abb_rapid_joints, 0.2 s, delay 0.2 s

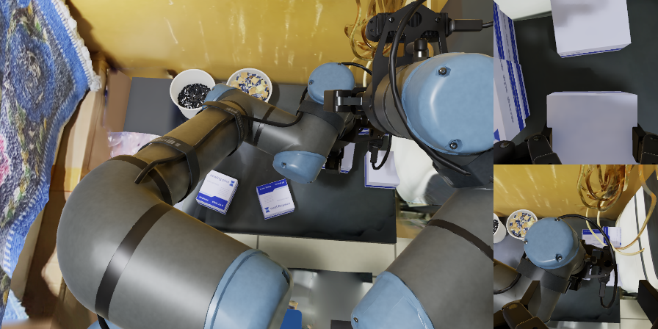R joints -41 -55 -111 -86 70 42, 371 -143 442, 46 0 -89, 4 -100 2, 88. L joints -114 -110 -114 -42 79 73, 430 -152 69, -2 -20 -98, -99 12 -1, 61. Camera 69 -3 1028, 32 5 -95, 8 -100 -3
T_ROB_R: MoveAbsJ [-41.3,-54.6,-110.6,-85.8,70.0,41.9], vmax, fine, tool0;
T_ROB_R: g_MoveTo 87.6;
T_ROB_L: MoveAbsJ [-113.7,-110.5,-113.9,-41.7,79.3,72.6], vmax, fine, tool0;
T_ROB_L: g_MoveTo 61.4;

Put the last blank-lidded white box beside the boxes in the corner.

T_ROB_L: MoveAbsJ [-117.4,-111.3,-113.1,-39.4,78.3,61.5], vmax, fine, tool0;
T_ROB_L: g_MoveTo 21.4;
